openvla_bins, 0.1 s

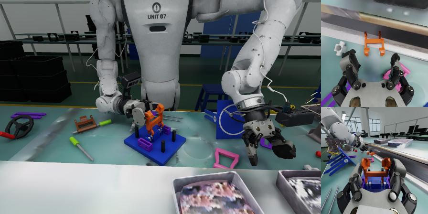R -24 16 502, 78 13 -61, -61 39 -69, 79. L 301 147 415, 16 93 -34, -98 10 -18, 93. Camera 394, 0 -87 -49

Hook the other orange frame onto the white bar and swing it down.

128 128 128 128 128 128 82 127 129 128 128 128 128 196
